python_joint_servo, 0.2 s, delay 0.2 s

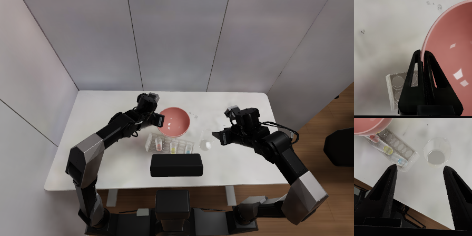R joints 29 80 -91 56 3 9, 251 -189 291, 56 40 -72, 40 -90 -19, 53. L joints -39 107 -96 31 5 -14, 372 53 220, 60 -42 -68, -43 -89 16, 6. Camera -111 6 965, 53 -3 -84, -2 -100 3
right.servo_j([0.498, 1.392, -1.585, 0.969, 0.057, 0.163])
right.gripper.move(0.053)
left.servo_j([-0.687, 1.859, -1.683, 0.532, 0.090, -0.252])
left.gripper.move(0.006)

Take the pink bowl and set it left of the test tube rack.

right.servo_j([0.498, 1.388, -1.578, 0.969, 0.059, 0.163])
right.gripper.move(0.054)
left.servo_j([-0.654, 1.804, -1.614, 0.526, 0.083, -0.254])
left.gripper.move(0.000)
